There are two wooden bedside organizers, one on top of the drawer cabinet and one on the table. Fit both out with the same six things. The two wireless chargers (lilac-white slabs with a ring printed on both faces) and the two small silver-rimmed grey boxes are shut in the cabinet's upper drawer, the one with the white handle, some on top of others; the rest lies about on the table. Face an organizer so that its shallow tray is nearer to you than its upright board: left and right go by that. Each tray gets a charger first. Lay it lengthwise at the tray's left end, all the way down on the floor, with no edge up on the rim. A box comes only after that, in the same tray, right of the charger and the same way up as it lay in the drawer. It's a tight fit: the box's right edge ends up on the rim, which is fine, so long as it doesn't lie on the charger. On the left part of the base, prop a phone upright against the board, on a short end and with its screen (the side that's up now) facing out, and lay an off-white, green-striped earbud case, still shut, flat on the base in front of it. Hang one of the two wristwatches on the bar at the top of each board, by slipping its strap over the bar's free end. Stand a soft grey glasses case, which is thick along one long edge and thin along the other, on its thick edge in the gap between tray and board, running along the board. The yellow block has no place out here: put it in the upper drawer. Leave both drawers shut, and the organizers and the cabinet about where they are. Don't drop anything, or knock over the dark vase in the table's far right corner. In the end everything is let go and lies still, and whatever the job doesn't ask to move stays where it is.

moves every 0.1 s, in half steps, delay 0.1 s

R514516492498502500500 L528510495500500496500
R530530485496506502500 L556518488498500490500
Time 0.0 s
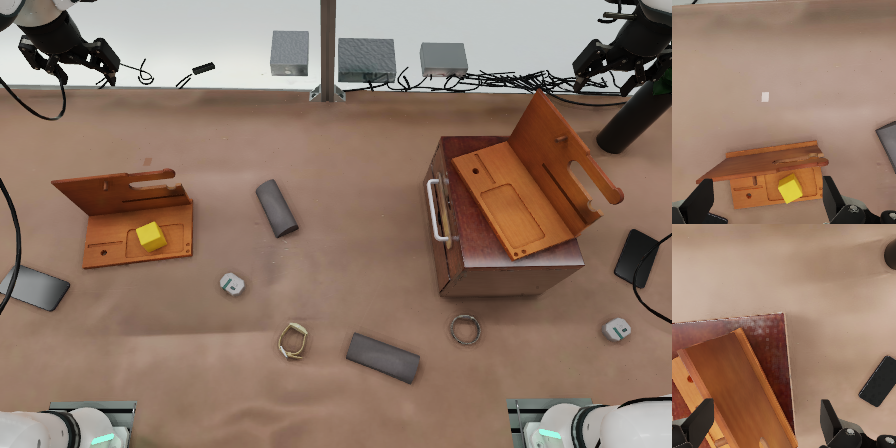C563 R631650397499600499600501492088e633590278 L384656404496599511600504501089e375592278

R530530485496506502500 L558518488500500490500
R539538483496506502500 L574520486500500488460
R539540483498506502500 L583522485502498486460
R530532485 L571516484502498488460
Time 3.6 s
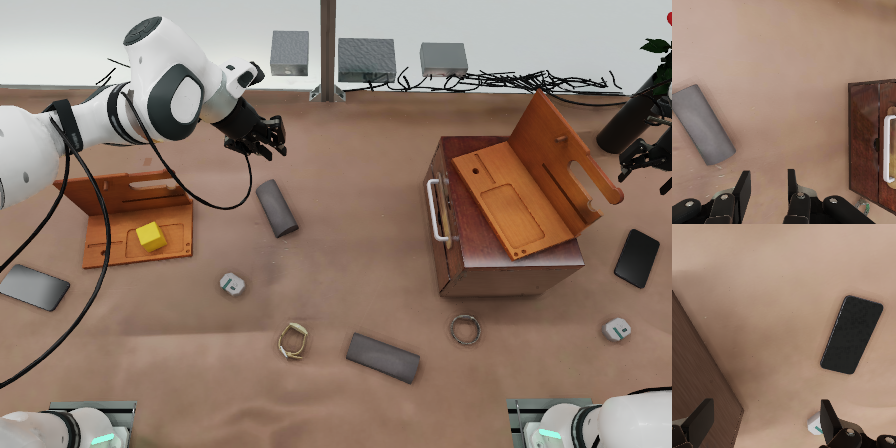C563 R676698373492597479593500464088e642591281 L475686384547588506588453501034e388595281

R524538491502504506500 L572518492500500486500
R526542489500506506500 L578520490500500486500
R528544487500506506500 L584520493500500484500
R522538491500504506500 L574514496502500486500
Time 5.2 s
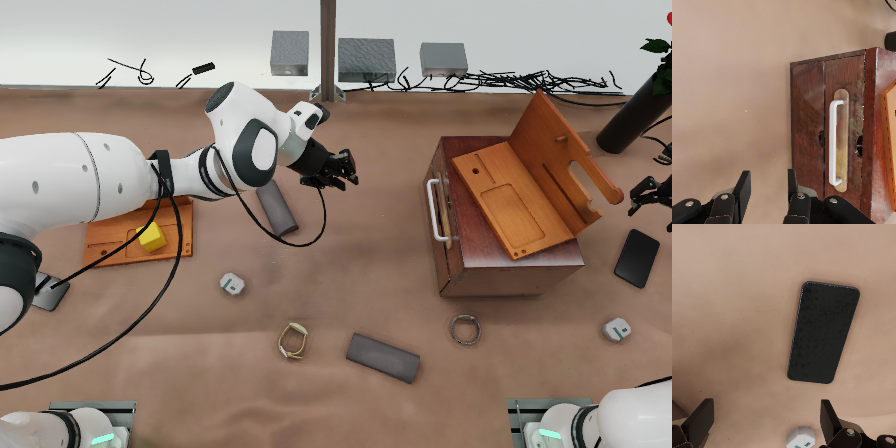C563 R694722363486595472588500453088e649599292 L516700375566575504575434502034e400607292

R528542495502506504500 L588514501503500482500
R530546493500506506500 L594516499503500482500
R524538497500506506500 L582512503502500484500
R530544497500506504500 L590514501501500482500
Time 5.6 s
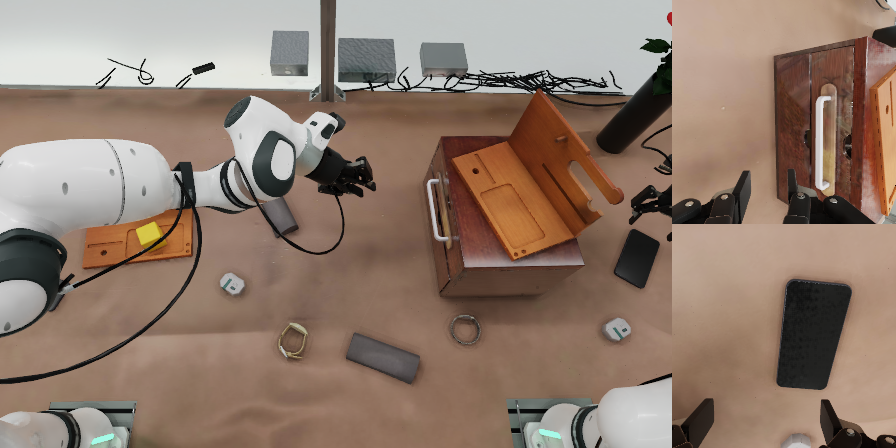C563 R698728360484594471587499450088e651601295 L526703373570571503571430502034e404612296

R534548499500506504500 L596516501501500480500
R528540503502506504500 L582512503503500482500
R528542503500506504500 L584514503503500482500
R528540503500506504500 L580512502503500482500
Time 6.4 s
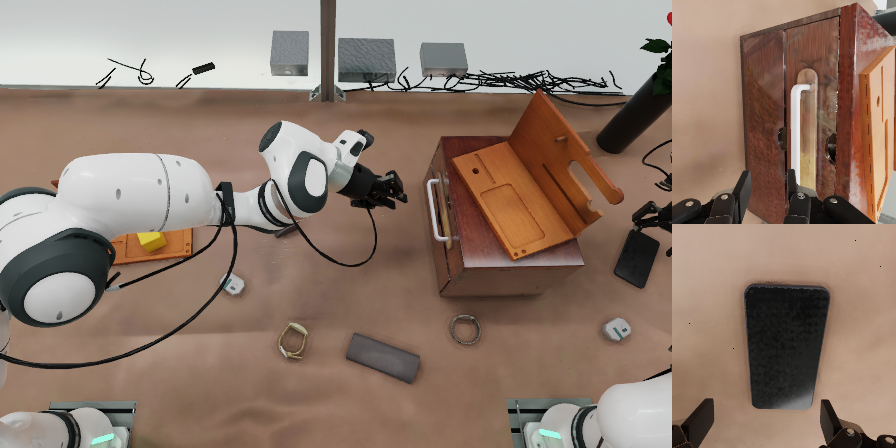C563 R705740355481593468584498446088e655607301 L544710370577564502564423503034e412624301

R518520509504504502500 L548498507502498488500
R516518508 L544498507502498490500
R514516508 L540496507504498490500
R514516508502502504500 L538496505504498490500
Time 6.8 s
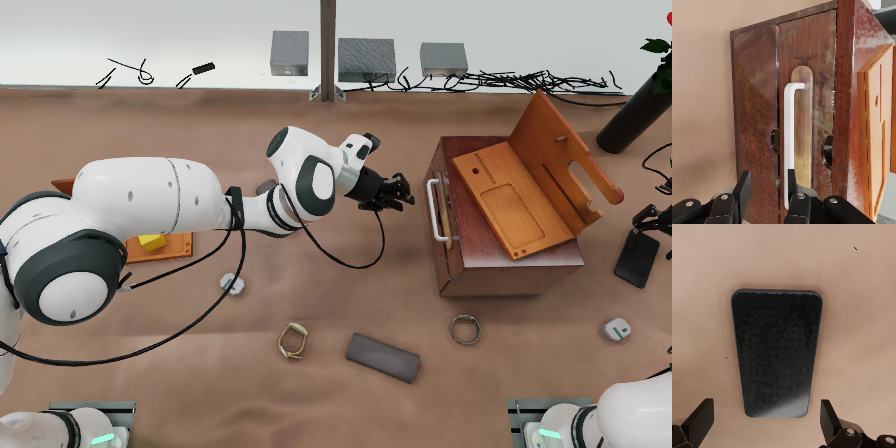C563 R706743355481593468583498445088e656609303 L549711369579561501561421503034e414628302

R512516508 L538496505502500490500
R514516508 L536496505502500490500
R510512510 L532494507502498490500
R508506510 L526492507502498492500
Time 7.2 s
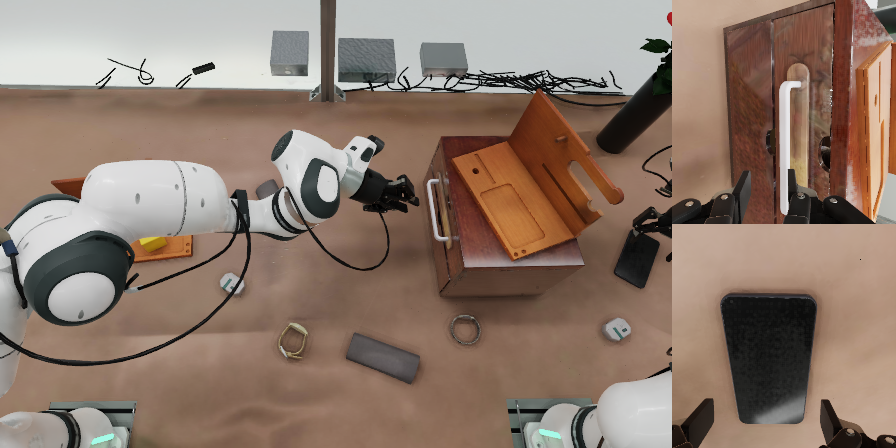C563 R708745354480592467583498444088e657610304 L551712369580560501560420503034e415630303

R504502512 L522490507504498492500
R502500512 L520490507504498494500
R502500512 L518488507504498494500
R502500510 L518490507502500494500
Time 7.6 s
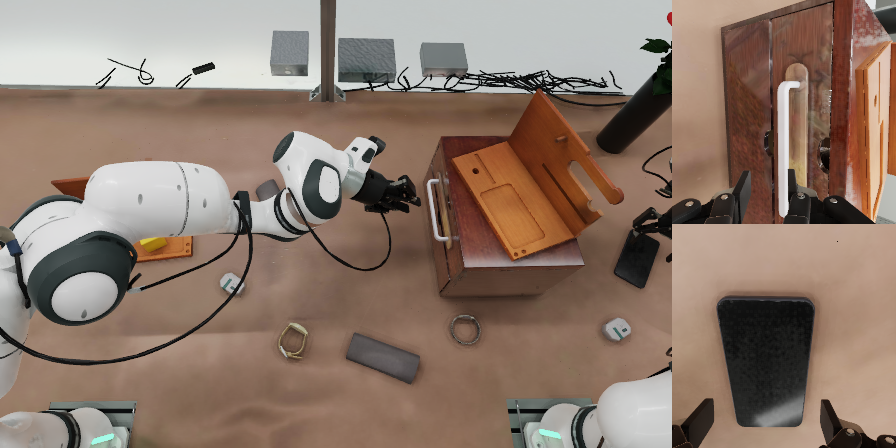C563 R708745354480592467583498444088e658611304 L552712369580559502559420503034e416631303

R504500508 L516492504502500494500
R504500504 L512496504
L506500504
hold
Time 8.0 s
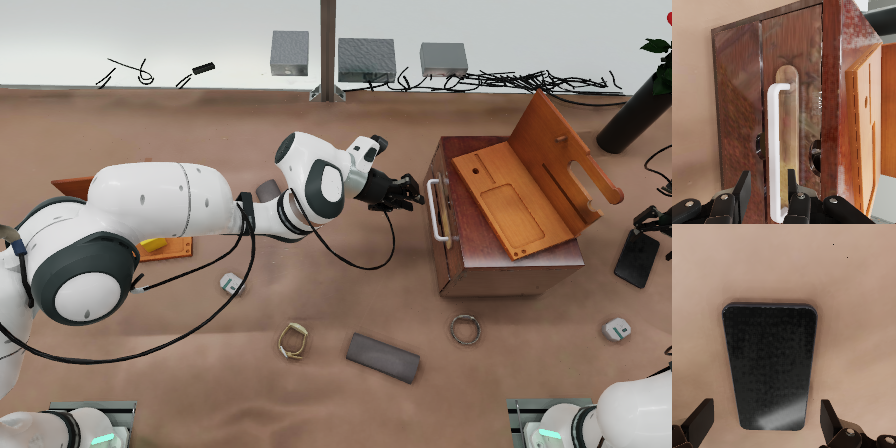C563 R709745356479593469583500444088e658611304 L554711370582557503557418502034e416632303

hold
R496498498
R496498498 L498496498
L498498498
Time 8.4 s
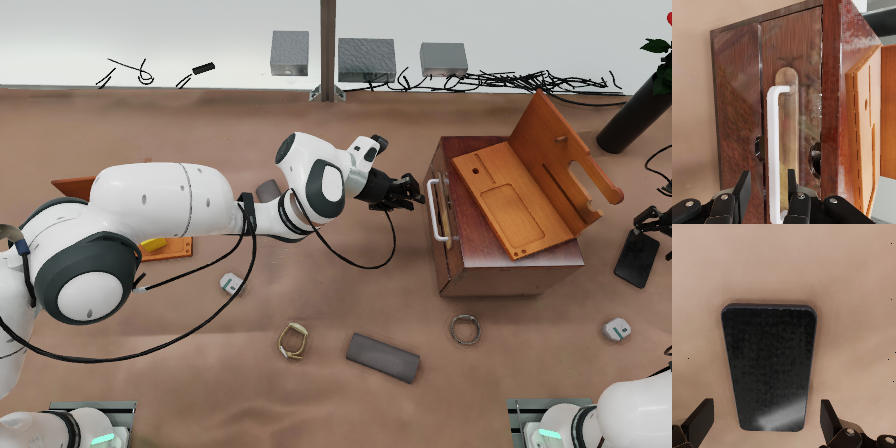C563 R709746356479593469583500444088e658612305 L555712370582557503557418502034e417633303

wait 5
R498514500 L516510498
R498532498 L534522497
R500540498 L550534500
R502546500 L562546504
R504538504 L560550508
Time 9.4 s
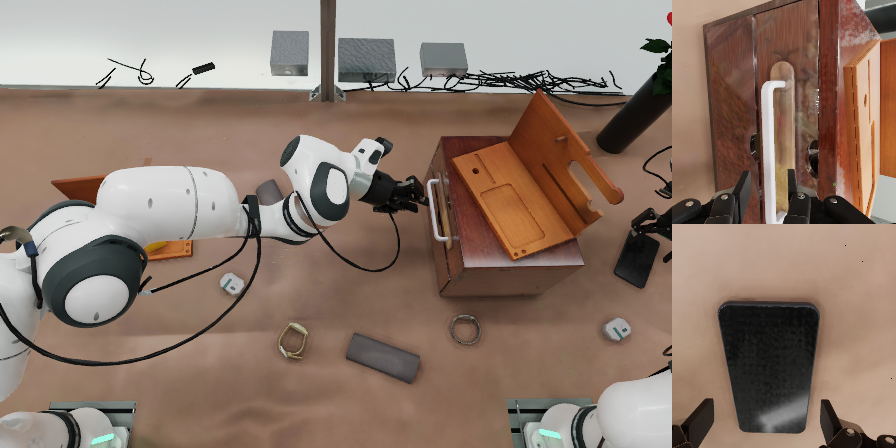C563 R708748355478592468583500444088e658613305 L558713369583556502556417501034e419635303

R506526508 L556548512
R506514510 L542538511
R504508512504500496500 L532526513
R504506510504500496500 L520516511
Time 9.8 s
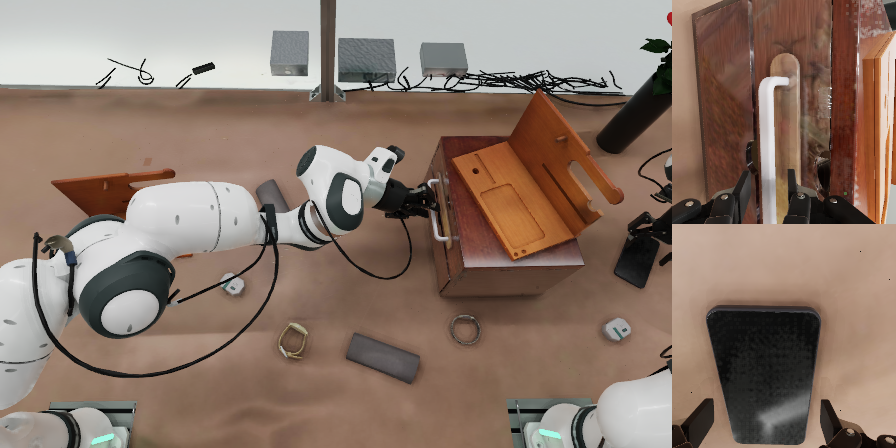C563 R708751354478592467583500444088e659615307 L565719369583556503556417502034e425644302

R504508510 L510508508
R502506506 L506506506498502506500
R500506502 L502506504498502506500
R498510498 L502508502498502506500
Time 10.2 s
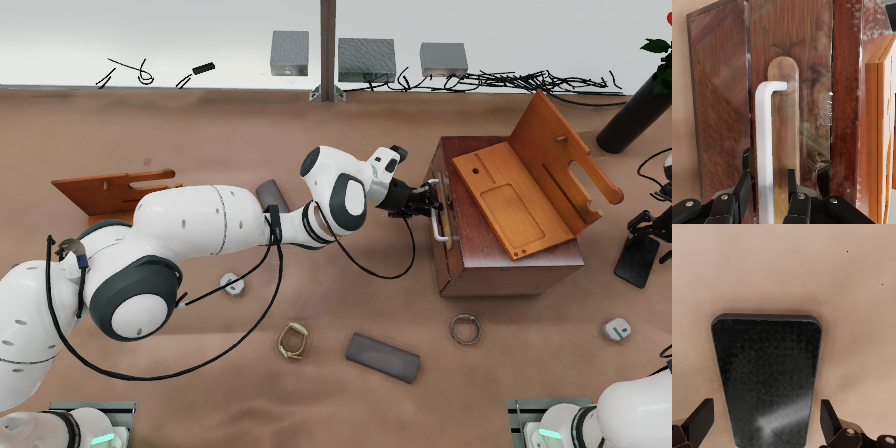C563 R708751356479593469583500444088e659615307 L567719370583556503556417502034e426647301

R498514496 L502510500498502506500
R498516496 L502510500498500504466
R498516496 L502508500500500504466
R498516496 L502504500500500502468
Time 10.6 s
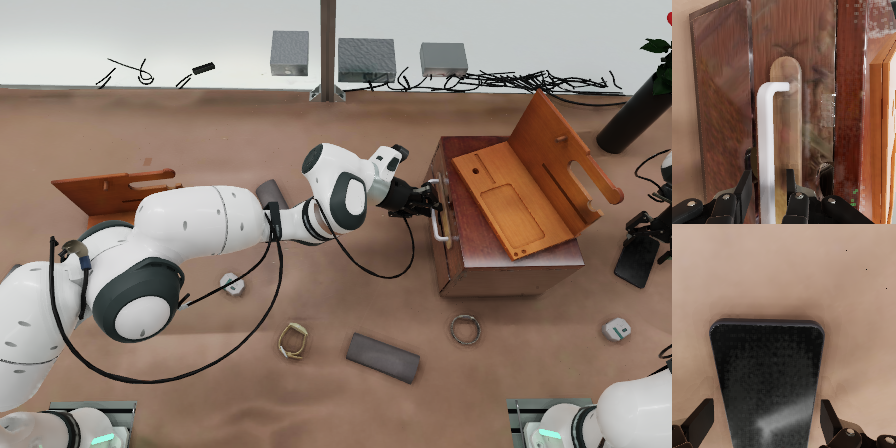C563 R708753356479593469583500444088e659615308 L567720370582557503557418502025e427647301

R500514496 L502500500500500500484
R500508498 L490500500500500500487
R500504498 L478500499500500500487
L464500499500500500487
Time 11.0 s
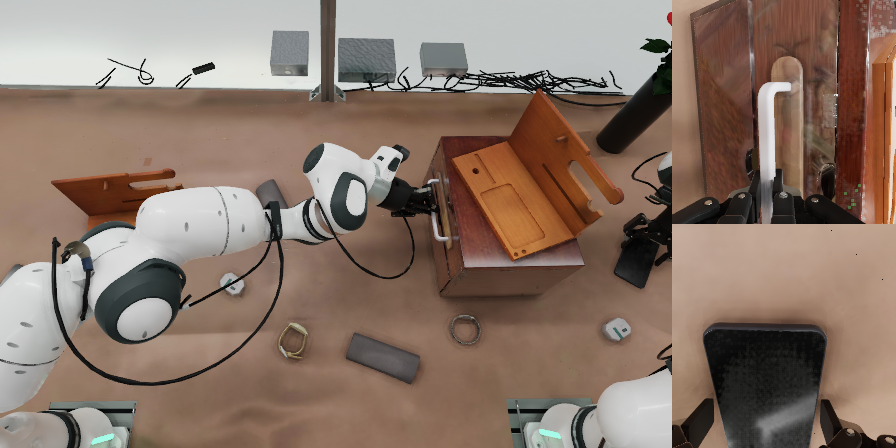C563 R708755355480593468583499444088e659616308 L567720370581558502558418502013e427648301

L450500498
L426500498
L406500497
L388500497
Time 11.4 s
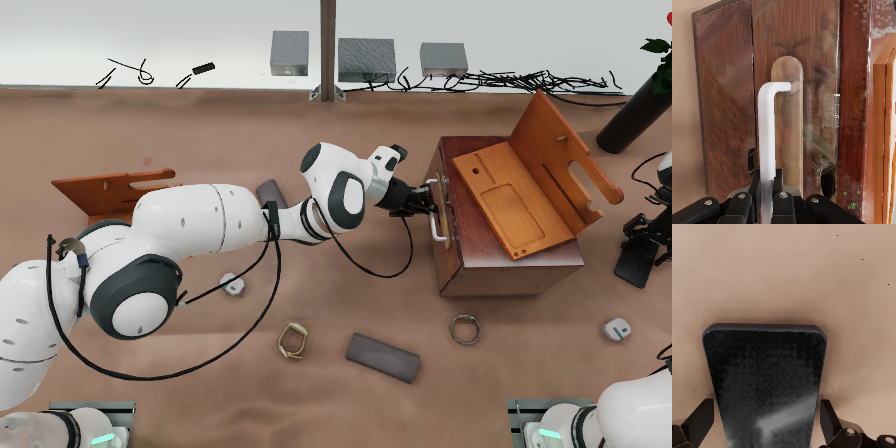C563 R708755355479593468583499444088e659617308 L565720370582557501557418502014e425646302

L378502496
L374502496502496504490
L372504496502496506490
L370508494504494506490
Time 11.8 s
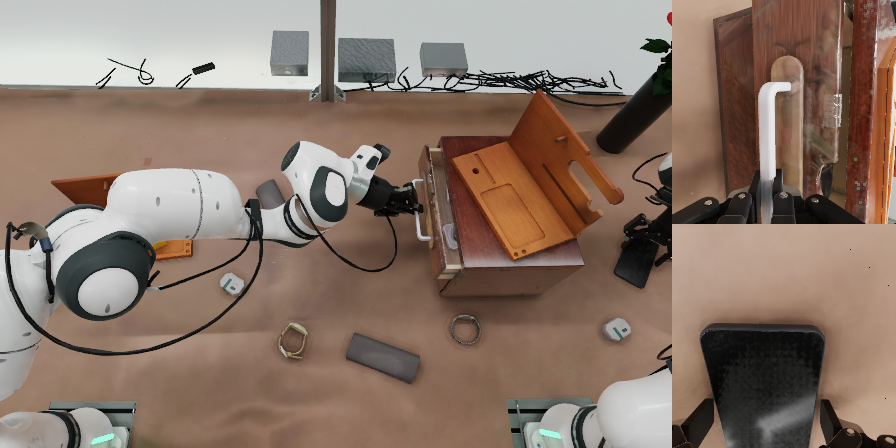C563 R709755355479593469583500444088e660617308 L556719370583556500556417502014e417639306

L370512494504494506490
L370516494504494506490
L370520492504496508490
L370524490504496508490
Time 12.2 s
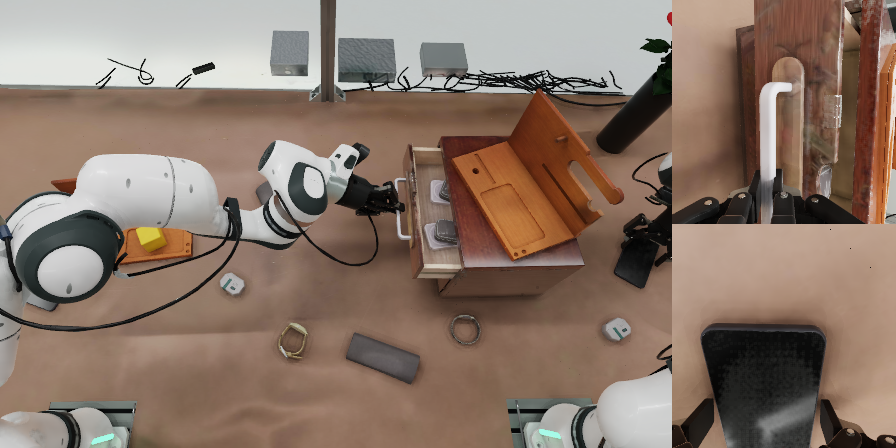C563 R708755355479593469583500444088e660617308 L543719370584555500555416502014e407632309

L370528488504494508490
L392528485502494508490
L396526483504494510490
L405522481504496510490
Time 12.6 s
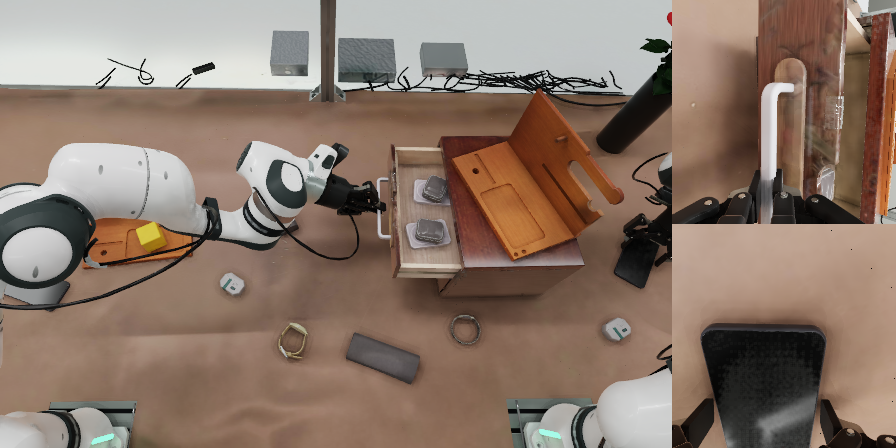C563 R708755355479593469583500444088e660617308 L534721371584554500554416502014e400629311

L415516481504496510490
L419510481504496508490
L425506480504496508490
L427504480504496508490
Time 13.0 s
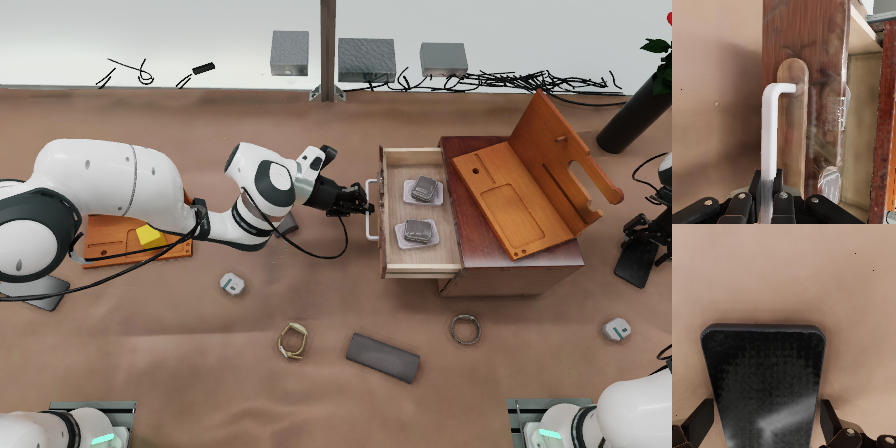C563 R708755355479593469583500444088e660617308 L528722371584555500555416503014e396628312

L433504480504498508490
L435504480504498508490
L437504478504498506490
L437504478504498506490
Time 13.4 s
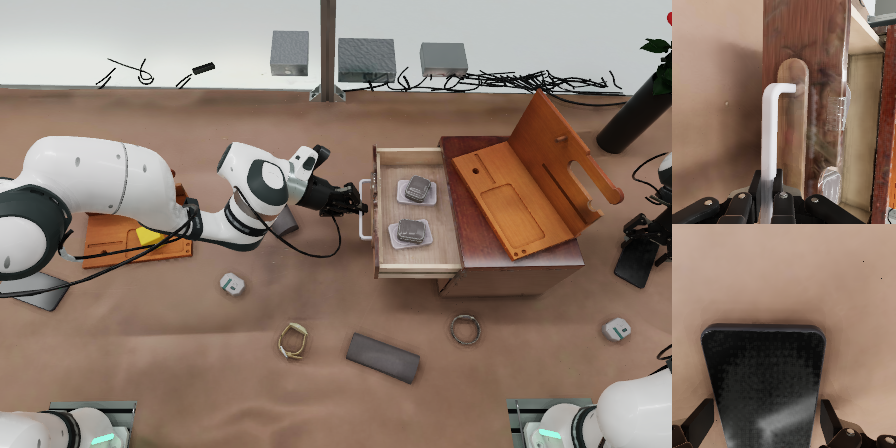C563 R708755355479593469583500444088e660617308 L523723371583555501555417503013e393626312

L439504478504498506490
L445504478504498506490
L451502478504498506490
L455502479504498506490
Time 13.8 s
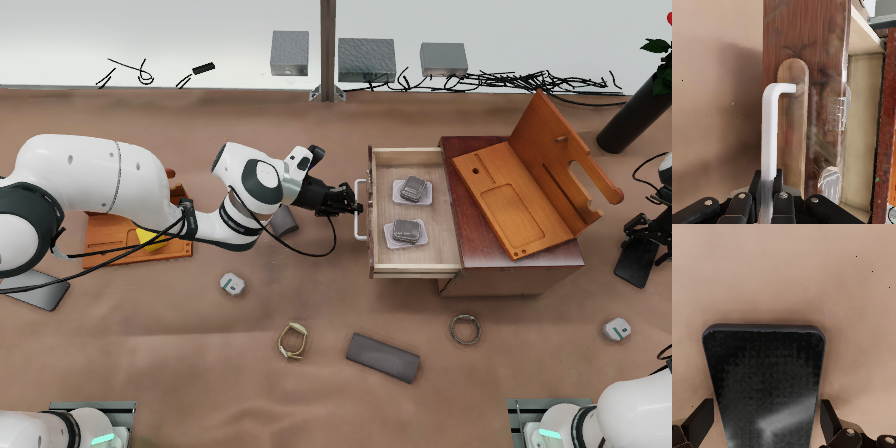C563 R709755356479593469583500444088e660616308 L521723371583555501555417503013e391625312

L459502479504498506490
L459502479504498506490
L459502479504498506490
L463502477504498506490
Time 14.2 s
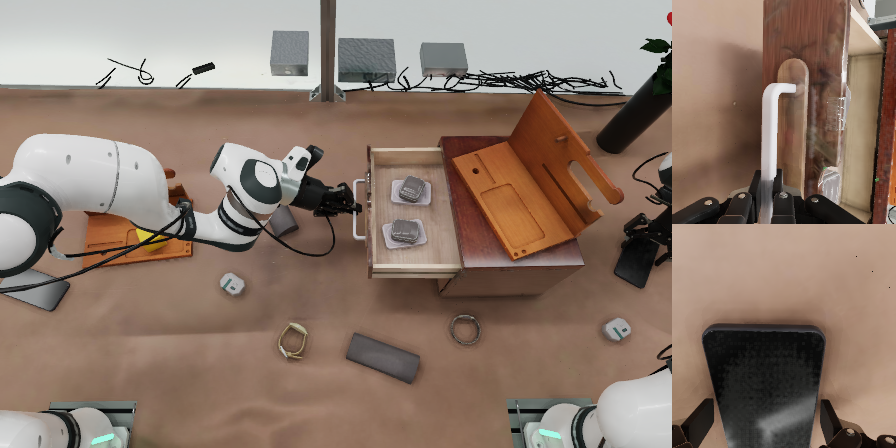C563 R709755356479593469583500444088e660616308 L520723371583555501555417503013e391625312

L471502477504500506490
L485502478
L493502480
L492502486
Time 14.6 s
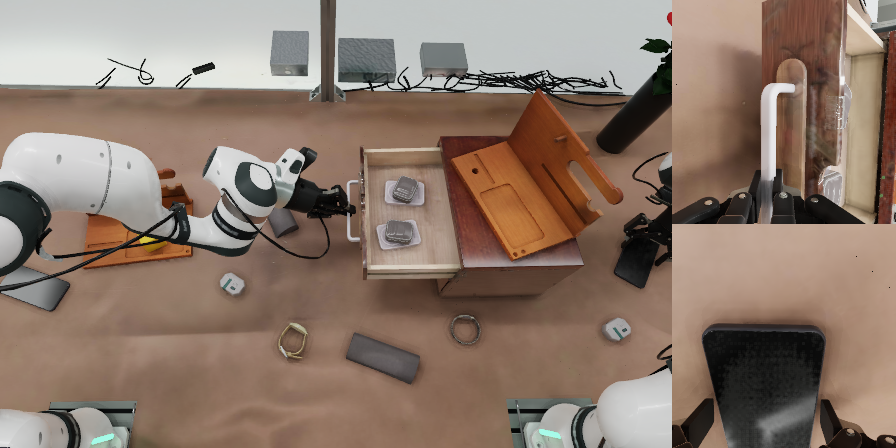C563 R709755356479593469583500444088e660616308 L517723370582557504557418502013e389622311

L492502490
L492502492
L492502492
L492502492
L492502492
L492502492
L492502492
L492502492
L492502492
L492502492
R498500498500500500460 L492502492498502502523
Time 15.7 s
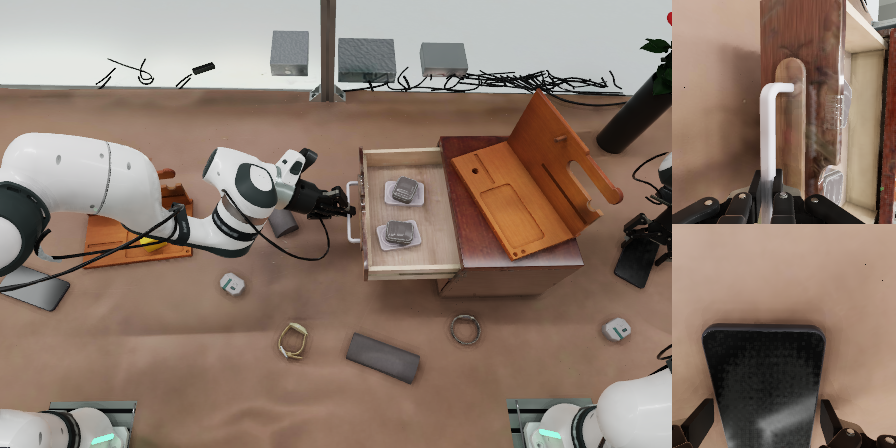C563 R708755355479593469583500444088e660616308 L517723370582557504557418502013e389622310

R500500498500500500460 L492502492500502502523
R500500500500500500460 L492502492498502502523
R500500498500498500460 L498504486498504500513
R500500500500498500460 L509508482
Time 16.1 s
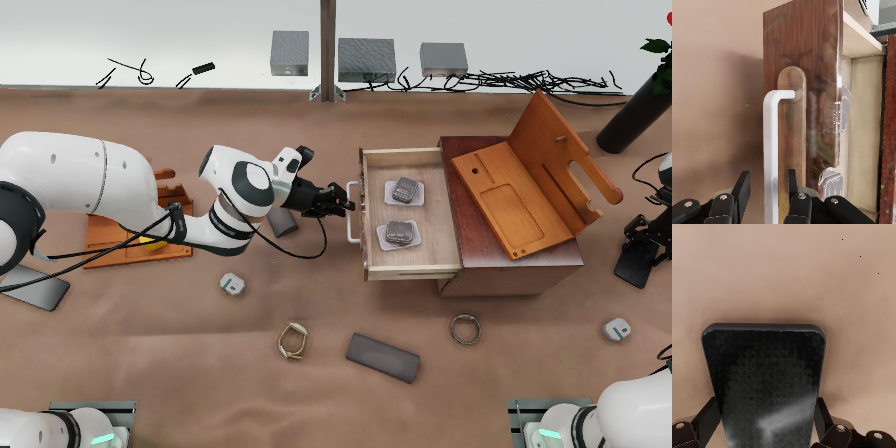C563 R708755355479593469583500444079e660616308 L514722371581558505558419502036e388621310

R500500500500498500460 L515510482496504498500
L514508488
L514504494
L514502500
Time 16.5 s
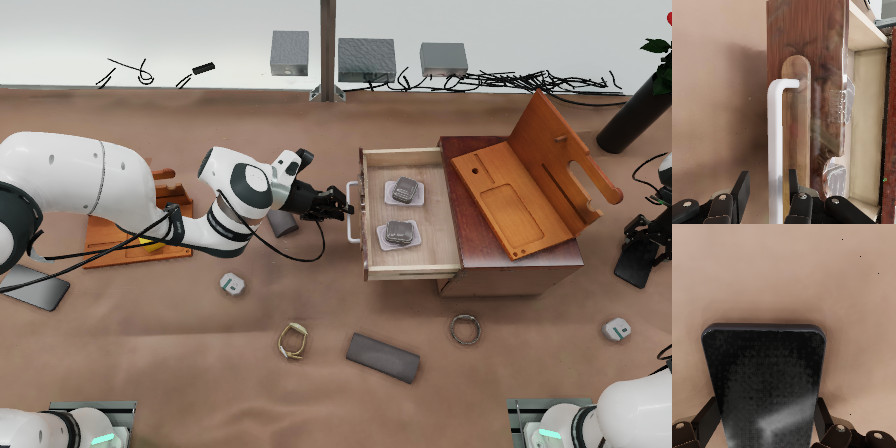C563 R708755355479593469583500444079e660616308 L514722368581558503558419502036e388620309

L512504502
L510504506
L508504508
L506504510
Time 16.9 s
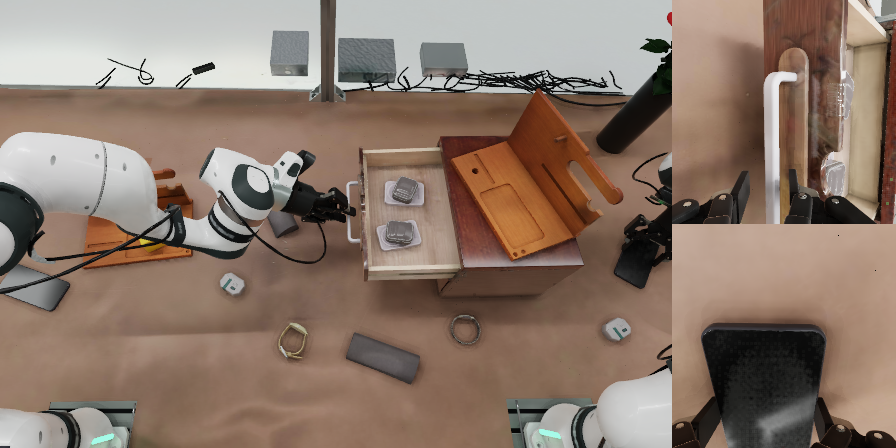C563 R708755355479593469583500444079e660616308 L515722367581558502558419502036e388620309

R502490500 L492494510
R502482500 L480486507
R492444496502500498490 L458466503
R484408490504502494490 L440448498
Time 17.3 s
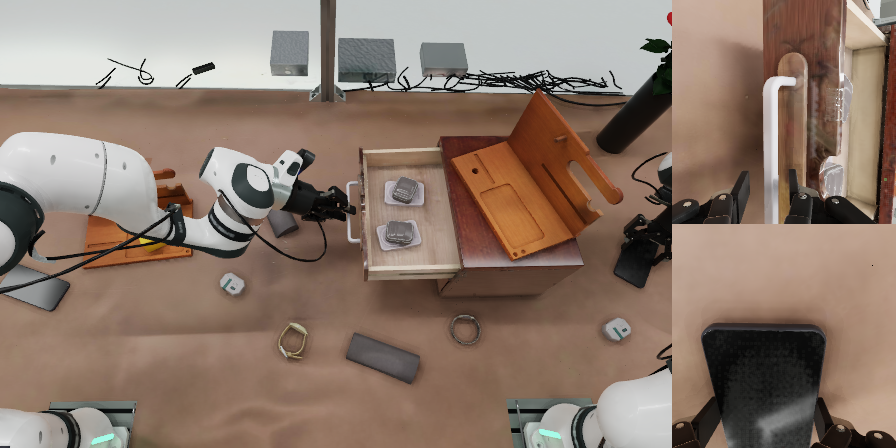C563 R708755356479593469583500444079e659615307 L515722368582558503558418502036e388620309

R471388481506504490490 L418446487494498502540
R461380471508508486490 L401456473490496506540
R451386462510510484490 L389470459486496508540
R463416467508508486490 L405482455488496510538
